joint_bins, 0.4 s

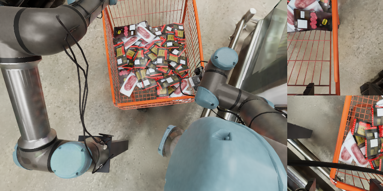R joints 66 -93 148 -147 -92 47, 334 -263 858, 2 -6 -100, 94 33 0, 87. L joints 85 -38 67 -151 -83 -12, 911 335 912, 53 8 -85, -15 99 0, 88. Camera 84 -19 1616, 26 5 -97, 3 -100 -5

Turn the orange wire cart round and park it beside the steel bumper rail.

127 170 135 82 131 142 254 130 175 59 150 128 128 255
